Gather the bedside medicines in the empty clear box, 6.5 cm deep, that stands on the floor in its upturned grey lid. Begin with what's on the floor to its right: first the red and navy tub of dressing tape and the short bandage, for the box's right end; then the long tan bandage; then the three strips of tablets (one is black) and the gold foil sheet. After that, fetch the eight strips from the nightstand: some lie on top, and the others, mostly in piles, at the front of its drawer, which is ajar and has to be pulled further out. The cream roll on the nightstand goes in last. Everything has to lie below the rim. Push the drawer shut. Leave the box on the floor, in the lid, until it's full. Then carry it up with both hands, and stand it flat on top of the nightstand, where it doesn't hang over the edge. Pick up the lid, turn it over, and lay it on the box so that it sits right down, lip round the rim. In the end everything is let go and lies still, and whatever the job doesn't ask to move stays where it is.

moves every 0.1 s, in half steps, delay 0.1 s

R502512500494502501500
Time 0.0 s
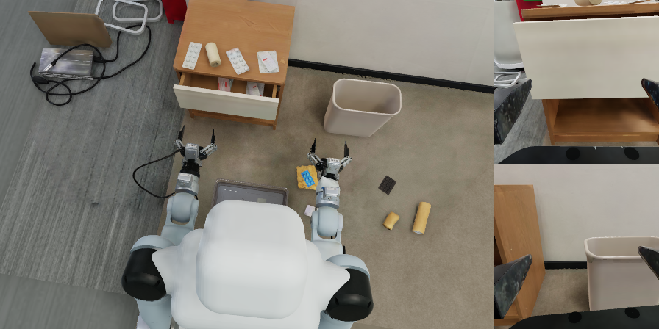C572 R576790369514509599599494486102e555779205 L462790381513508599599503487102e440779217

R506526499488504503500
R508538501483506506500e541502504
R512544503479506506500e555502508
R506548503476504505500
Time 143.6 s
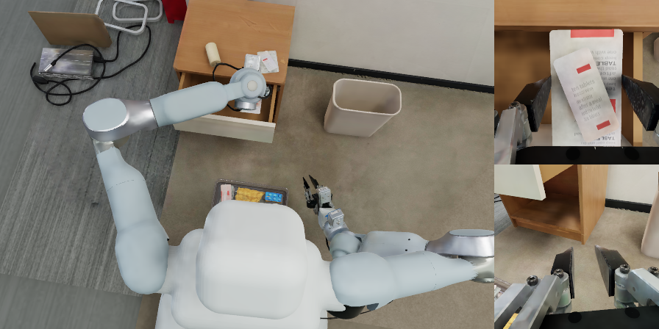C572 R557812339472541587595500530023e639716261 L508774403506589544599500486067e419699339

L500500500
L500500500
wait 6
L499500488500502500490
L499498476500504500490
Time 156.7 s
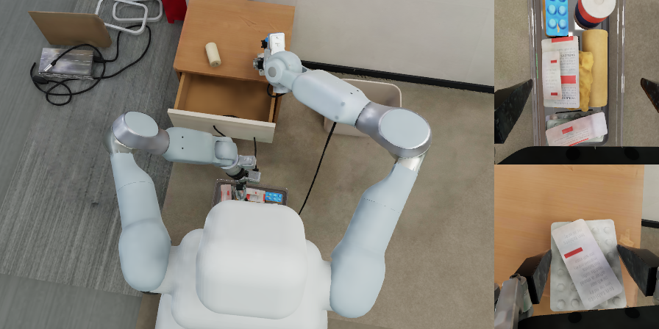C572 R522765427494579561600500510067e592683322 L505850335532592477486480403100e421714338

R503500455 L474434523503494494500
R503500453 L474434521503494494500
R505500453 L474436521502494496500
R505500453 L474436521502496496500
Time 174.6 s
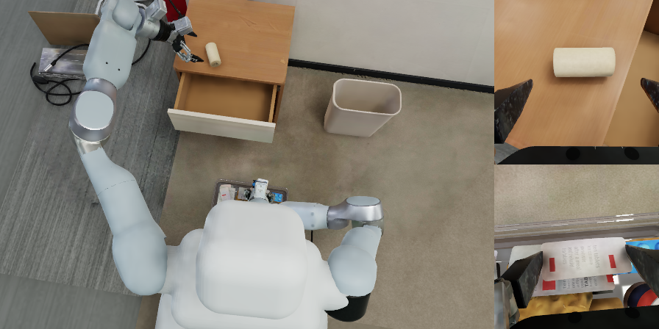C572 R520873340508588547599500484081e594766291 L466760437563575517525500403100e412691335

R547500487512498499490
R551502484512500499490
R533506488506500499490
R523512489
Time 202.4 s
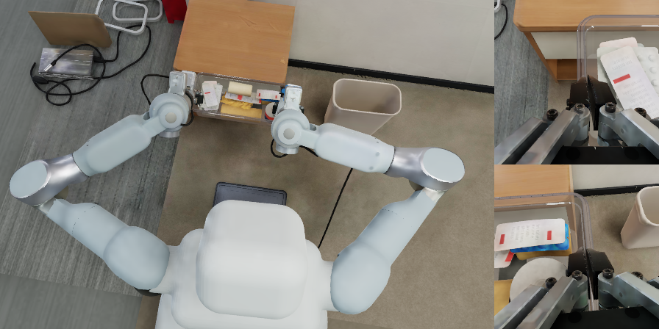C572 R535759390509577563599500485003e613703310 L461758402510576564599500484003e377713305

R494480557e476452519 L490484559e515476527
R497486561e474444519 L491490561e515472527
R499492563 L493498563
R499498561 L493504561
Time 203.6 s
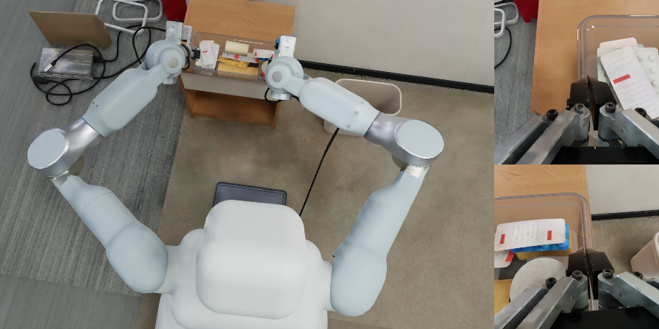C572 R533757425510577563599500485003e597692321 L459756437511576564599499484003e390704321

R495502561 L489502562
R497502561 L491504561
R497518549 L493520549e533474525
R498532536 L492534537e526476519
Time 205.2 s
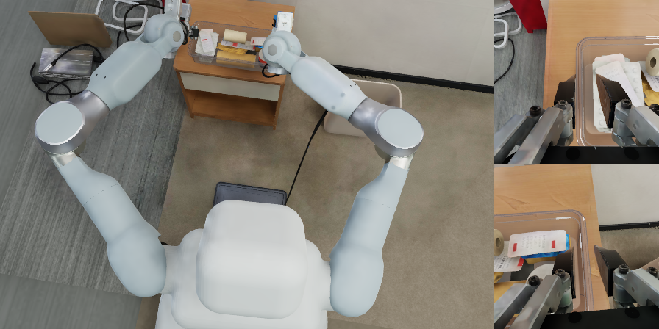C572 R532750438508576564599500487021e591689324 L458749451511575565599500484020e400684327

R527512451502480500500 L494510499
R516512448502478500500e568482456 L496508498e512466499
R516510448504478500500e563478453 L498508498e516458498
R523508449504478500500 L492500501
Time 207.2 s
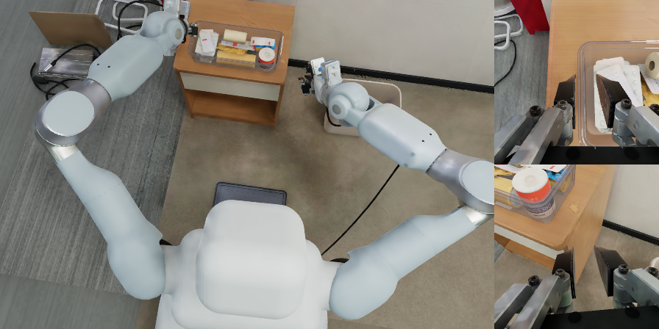C572 R548756406476571566594500535021e626680291 L457750450510576564599500484020e407668325

R505502493
R502504496
R498502498
hold
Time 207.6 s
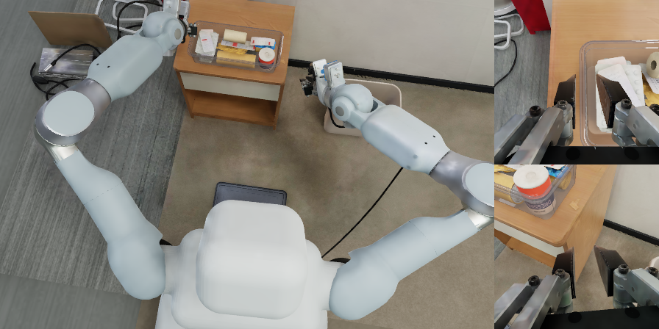C572 R549756406475571566593500536021e626679290 L457750450510576564599500485020e407668325

hold
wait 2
R498506500e500502502
R498524502502498498500e499510508
R494550505502494496500e498524516
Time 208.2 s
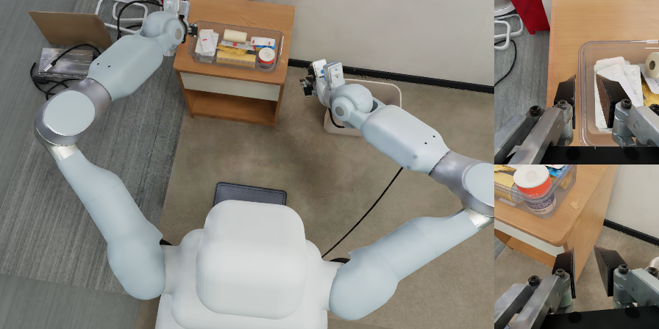C572 R549757406475570566593499537021e626681291 L457750450510576564599500484020e407667325

R492582501499490494500e494536523
R490604501499488492500e493548529
R485624494499486490500e491560531
R476646481497480490500e489572531
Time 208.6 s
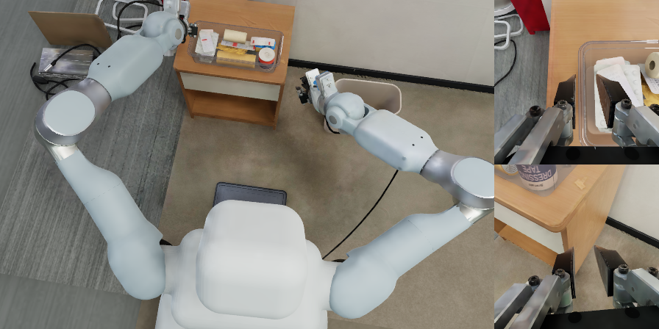C572 R546775406474571565589492545021e625689295 L457750450510576564599500484020e407667325

R468662465497476492500e489582529
R462676448497472492500e487592524
R453688425495468492500e484598518
R445694399491464493500e483604512
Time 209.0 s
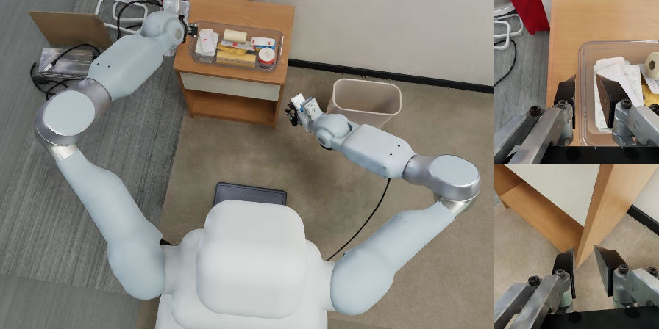C572 R538808397465574558577486563021e622706300 L457750450510576564599500484020e407667325

R440692378489462493500e480608502
R436686356490462497500e481608492
R434676336490460499500e480606484
R436666320488458499500e479602476
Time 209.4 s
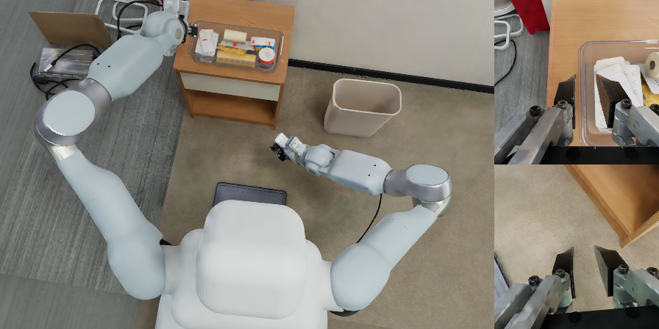C572 R525844370453578542554487583021e618726299 L457750450510576564599500484020e407667325

R439648314486460502500e479594470
R443626315486464504500e480586466
R450604324488466503500e482576464
R458584340488470503500e484564466
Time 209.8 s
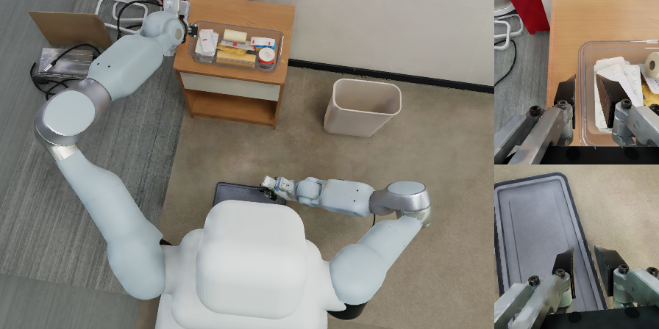C572 R513869333443580521528495596021e615743294 L457750450510576564599500484020e407667325

R467562367490476503500e487550469
R477544400494484505500e489536475
R485524441496492502500e494522485
R497512476e497510494
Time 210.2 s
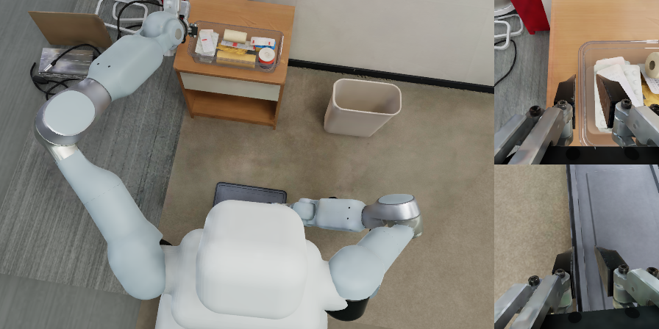C572 R508879312440579510515500599021e612750289 L457750450510576564599500484020e407667325

R500502496
hold
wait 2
R492508503
R486518504
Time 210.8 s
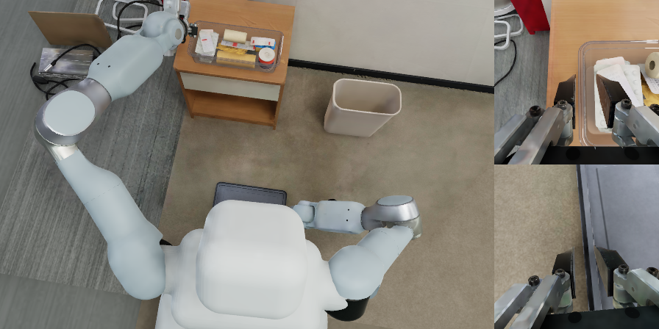C572 R508879312440579509515500599021e611752289 L457750450510576564599500484020e407667325

R482524504500498500500
R485526506
R491518505
R498510500
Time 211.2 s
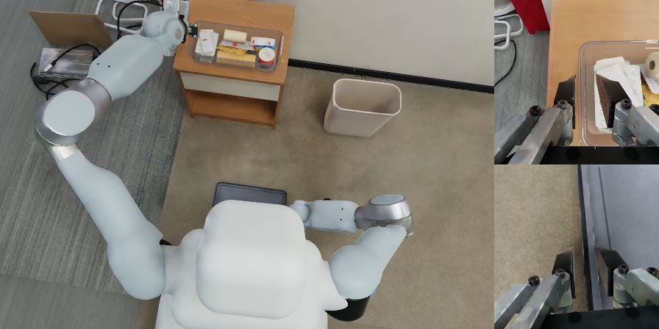C572 R505883313440579509514500599021e608755290 L457750450510576564599500484020e407667325

R500504500
R498504500
R496504500
R498504500
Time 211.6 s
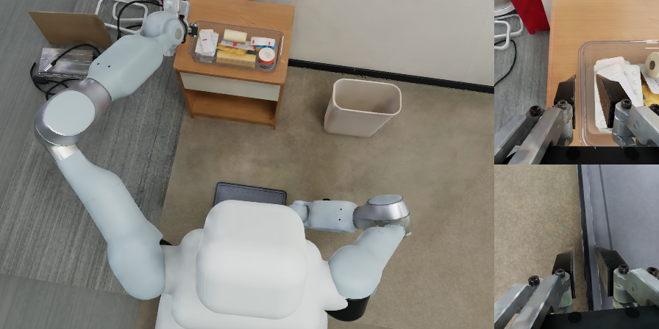C572 R505884313440579509514500599021e607755290 L457750450510576564599500484020e407667325

R498502500500500502488
R498502500500500502488
R498504500500500500481
R498504500500500500488
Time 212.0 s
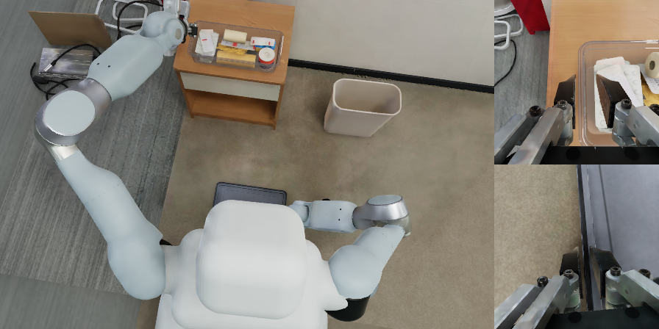C572 R504885313439579509514500599005e607756290 L457750450510576564599500484020e407667325

R500502500500502500495
hold
R504492500
R504482500
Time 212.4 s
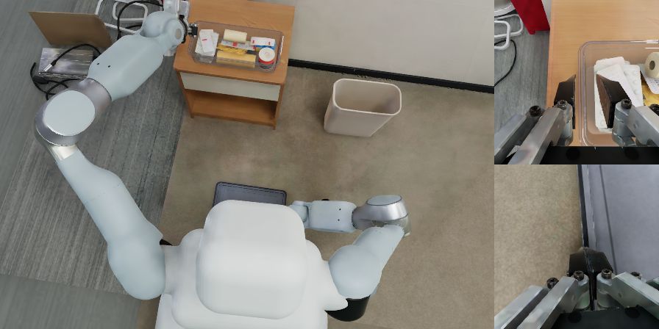C572 R504884312439579509514500599002e608755290 L457750450510576564599500484020e407667325

R502468502
R496458504
R496472504
R494488505
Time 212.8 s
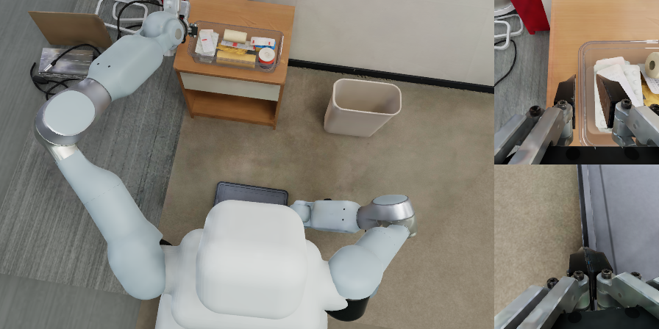C572 R505879312440579509514500599002e610753290 L457750450510576564599500484020e407667325

R496498504
R496500504
R500500500
R500500500
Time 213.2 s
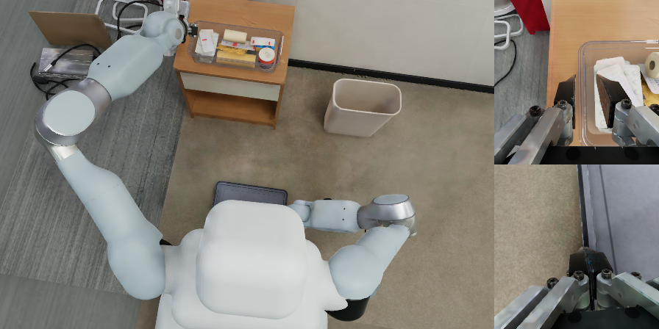C572 R504879312439579509514500599002e610753290 L457750450510576564599500484020e407667325

hold
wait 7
R499486512506500499499 L507500489498508500500
R498474522514500496499 L512500479498514500500
R496460537522498496499 L512500464498522500500
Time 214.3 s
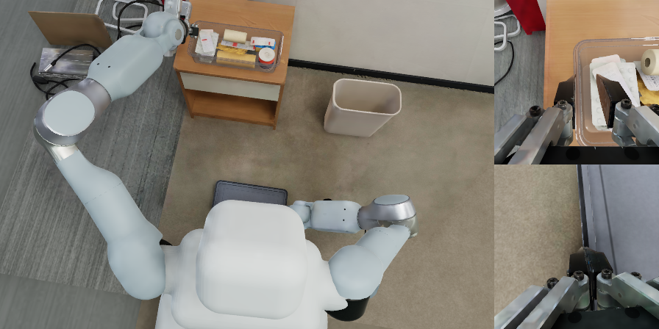C572 R504877314440579513515495599002e611752290 L459750448513576563598500479020e406667324

R492450541526498497499 L515502456498528502500
R495444547528500497499 L519502452496528502500e487472475
R495442547530500495499 L523502451496530500500e495466476
R495462531520500498499 L509498471498518502500
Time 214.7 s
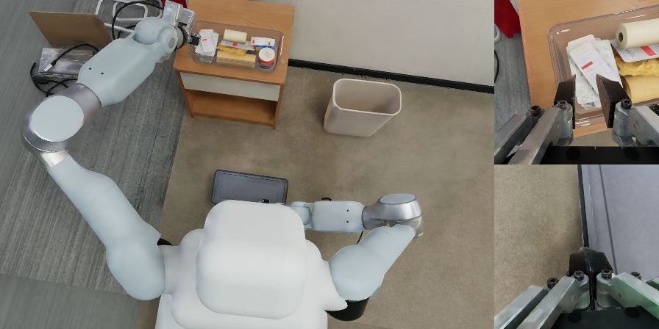C572 R504867323443577529514475596002e614749290 L464750439526578557591500458020e403664320

R493460529518500498499 L507500469498518502500
R499452542526500495499 L516500460498526502500
R496460533520500498499 L509502469498516500500e505476487
R495462531520500498499 L511502469498518500500e511470489
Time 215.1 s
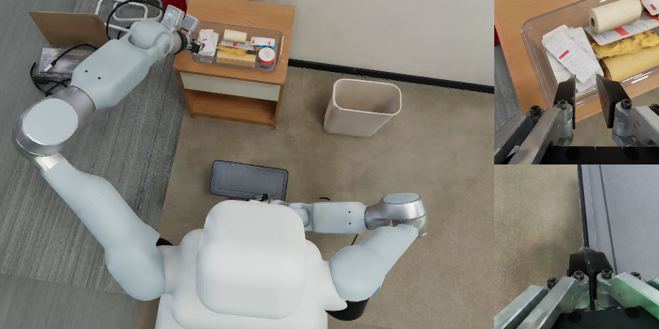C572 R502859330444573539514462591002e615747290 L467750433533578553585500447020e402660318

R499454542526500495499 L516500460498526504500
R496462533518500496499 L507500471498518502500
R496460535520500496499 L513500470498518500500
R497450547528500495499 L516502462498524502500e507480491
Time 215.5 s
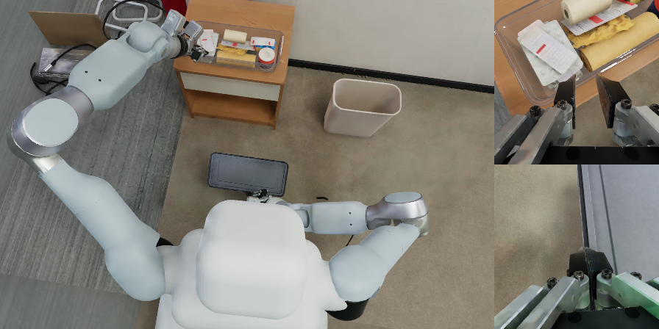C572 R502851336446568550512448585002e615746290 L471750426540580546575501434020e403657316

R496462533520498498499 L511500473498518500500e515476492
R495462531518498498499 L509500471500518502500
R497452543526500495499 L512502462498524502500
R498460534520500498499 L513502470498518500500
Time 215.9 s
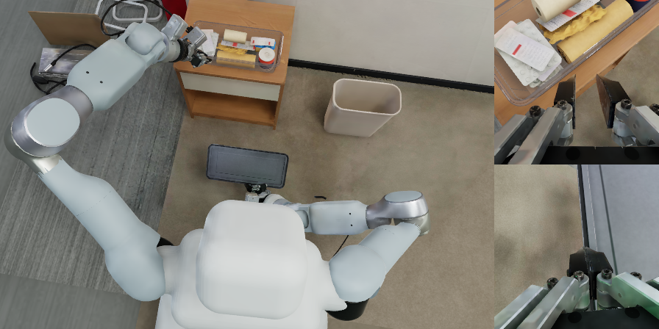C572 R501843344448560560511434575002e615745291 L474750418546580538563500422020e405654315

R494460533520500498499 L511502473500518502513
R497450547528500495499 L518502462498526502513
R496462535520500498499 L513502470498518500509
R496462535520500498499 L511502475500518502500
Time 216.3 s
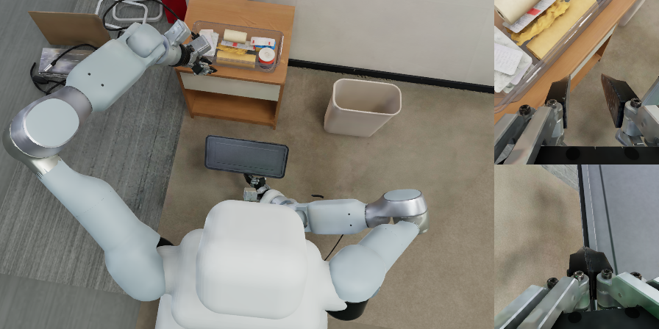C572 R500835350448552568509424565002e615745292 L478751412550581530551500414032e405653314

R497450545528500495499 L516504462500526502500e508492499
R496462535520500496499 L515502472500518502500
R498462534520502496499 L513504472500518502500
R497450547528502495499 L518504462500526502500
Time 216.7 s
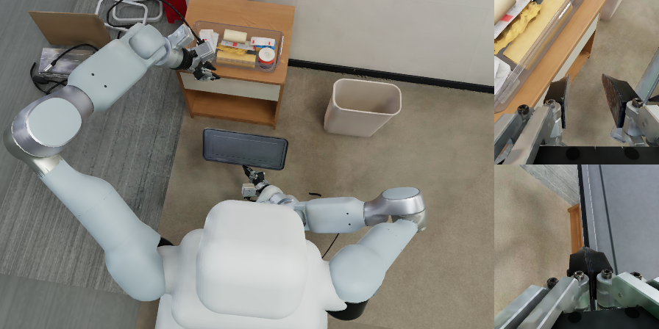C572 R500827357450543575507415553002e613745294 L481751406553582522538501407032e406652314

R496460537520500498499e490492519 L513506470498518502500
R500462538520500496499e490490519 L513506470498518502500
R499452546528500495499 L518508460500526502500
R498464536522500496499 L515508472500518502500
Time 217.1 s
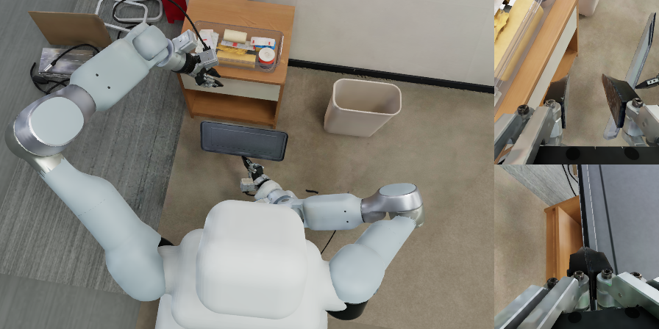C572 R498818364450530581506407537002e612744296 L484752398555583513521501402032e407652315

R500464538520502496499 L517510470498518502500
R499448546528502495499 L522510459498526502500e501510510
R498458538522500498499 L515508472500520502500e497512508
R500466536518500496499 L515504474500518500500
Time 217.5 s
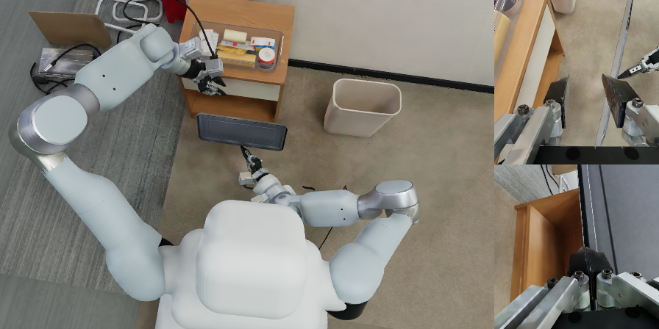C572 R497810371451519585504403524002e609744299 L487754392554584505507501400032e408652316

R500462538520500496499 L515506470498520500500
R498458538522502496499 L517508470498518502500
R503476526514502496499 L510506485500510502500
R500480520512500499499 L509504487500508500500
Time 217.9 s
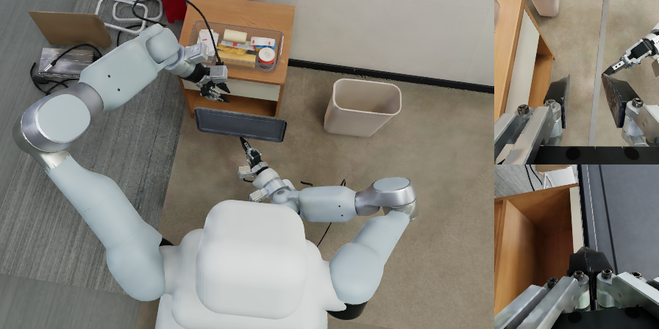C572 R497804376452511587501401513002e608744300 L490755387554584498496501400032e409652317

R502478522512500499499 L508504483500510500500
R500478522512500499499 L508504483500510500500
R500478520510502499499 L508504485498508500500
R500482518508502497499 L507504489498508500500
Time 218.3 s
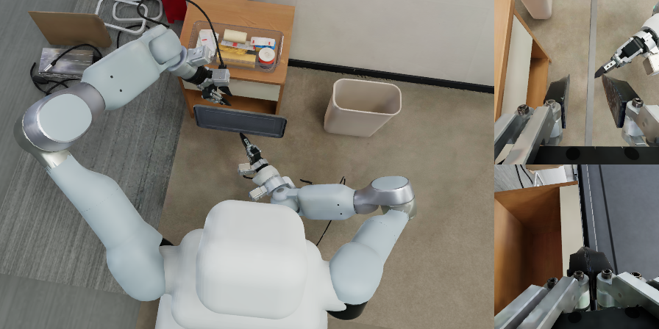C572 R497801379452505587501400506002e607744301 L491755384554584495490500401032e410652317

R500482516508500497499 L507504491500508502500
R502484516508500499499 L505502493
R502486516508500499499e501508494 L505502491500506500500
R501488512506500499499e501508492 L504500496
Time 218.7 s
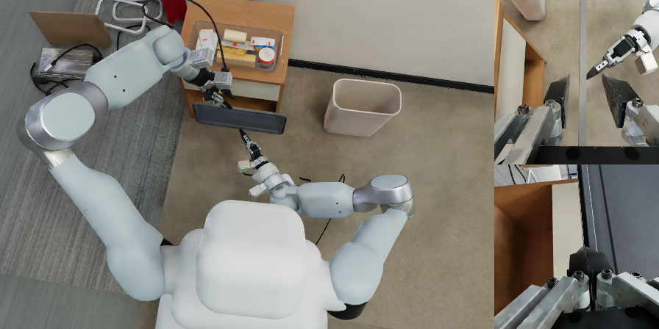C572 R496798381451501587500400501002e607744302 L492756382553585492485500401032e411652318

R505496508
R505500506
R502500504
R502500504
hold
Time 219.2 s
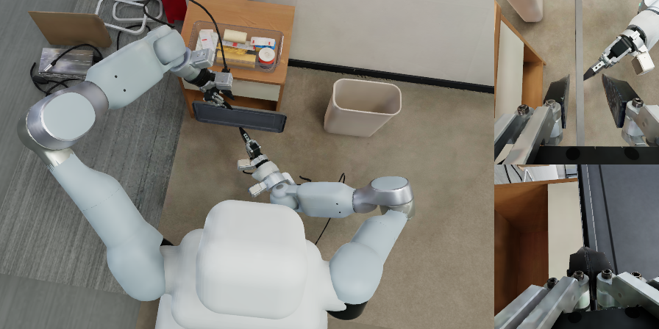C572 R497797382451500587500400500002e607745301 L492755382553585492485500401032e411652318

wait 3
L507514493508500499500
L513524491512500499500
L510518483506500499500
L507516489504500500495
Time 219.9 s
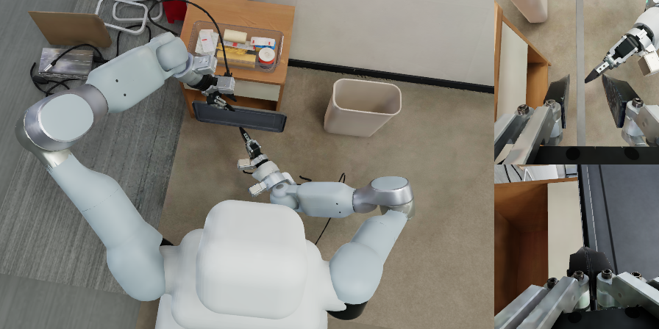C572 R497797382452500587500400500002e607745301 L494759381553585496484505401032e410653318

L506516497502500500495
L508516495
L508516497
L508514499
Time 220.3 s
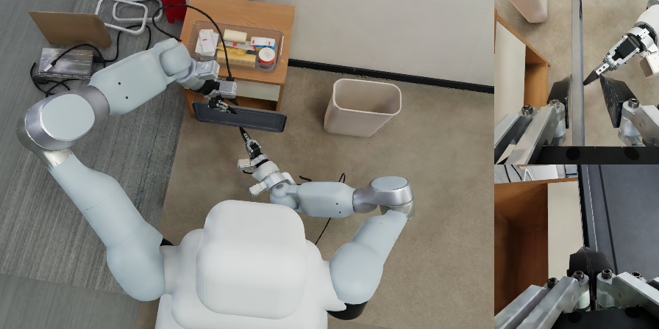C572 R497798382452500588500400500002e607745301 L496762381553585497484506401028e411653318

L508514497502500500500
R498496500 L508512495
R496494500 L505510491500500500485
R496494500 L503510492498500500486
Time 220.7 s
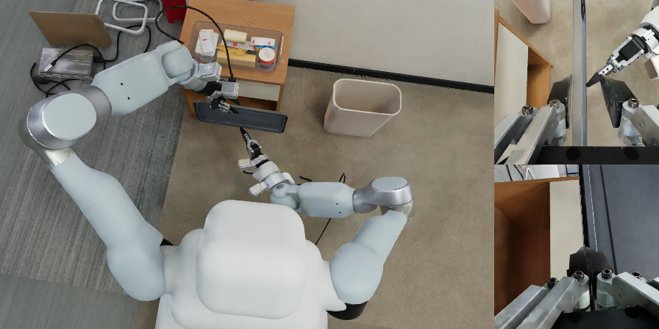C572 R497798382452501588500400501002e607745301 L497762382554584499485509402024e411653319

R496494500 L501510490496500500476
R498494500 L501512490496502500483
R498494500 L499512490498502502491
R498494500 L495512494
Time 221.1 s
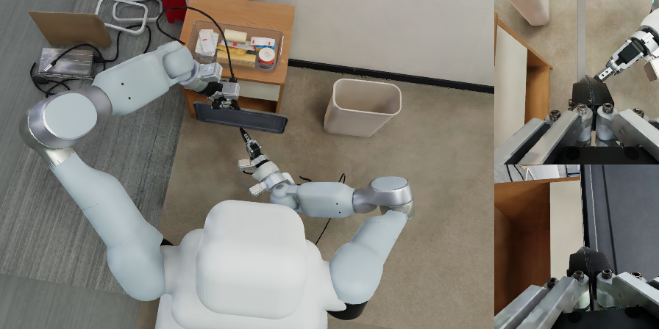C572 R497798382452501588500400501002e607745301 L498763381554584498484508402000e411654319

R498494500 L495510494
R498494500 L495510494
R498494500 L495510494
R498494500 L495510492
R498494500 L495510494e494508501
R498494500 L495510494
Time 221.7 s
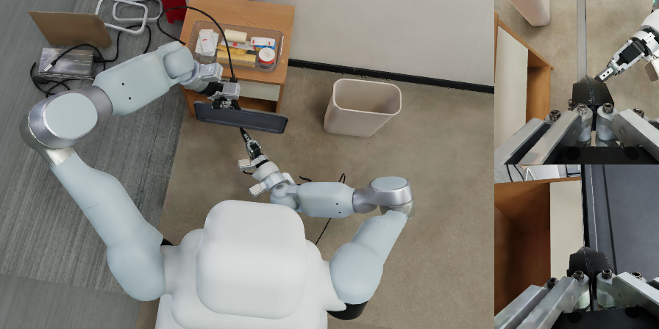C572 R497798382452501588500400501002e607745301 L498762381554584499484509402000e411654319

L493512493
L493514493
L493514493
L493506493
L493498493
L487494493496498502514
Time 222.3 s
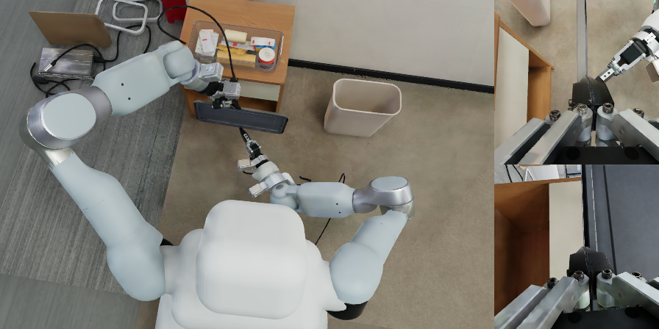C572 R497798382451500587500400500002e607745301 L498762381554584498484508402000e410654319

R502502502 L484492498498498502512
R504508502 L480498502498498500532
R504510500 L479502508498498500525
R504512498 L485504508500498502516
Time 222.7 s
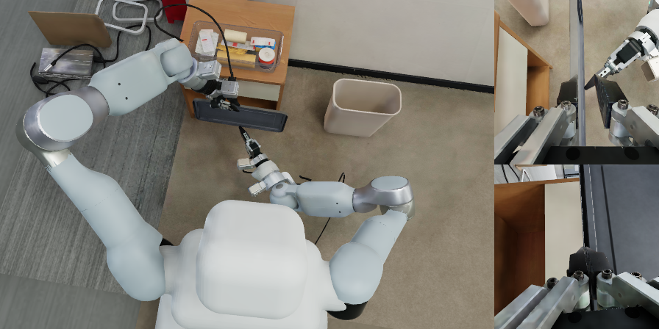C572 R496796382451499587501400499002e607745301 L496760381554584497484507402029e410653318

R504512498 L492504503
R504512498 L494504501
R504510498 L494504499
R504510498 L494502499
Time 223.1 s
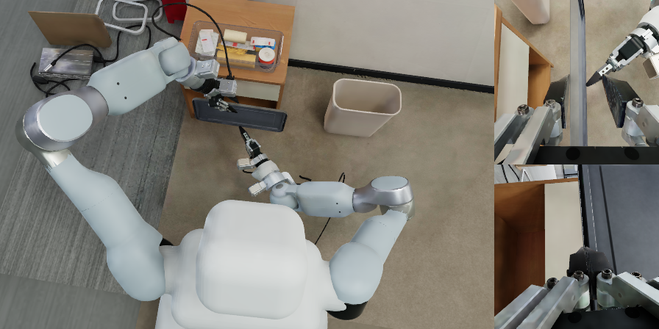C572 R496796382451499587500400499002e607745301 L495760381553584498484508402032e409654318

R502508498 L496502498
R502506500
R502504500
hold
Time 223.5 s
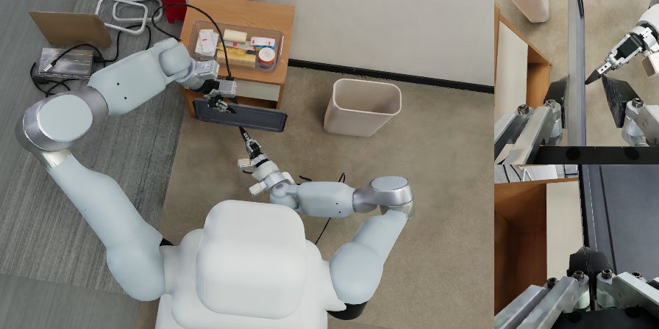C572 R497797382452500588500400500002e607745301 L495761381553585498484507401032e410654318

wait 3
L501498506494500501500
L501496512488500501500
L504496518488500501500
L504496520488500501500
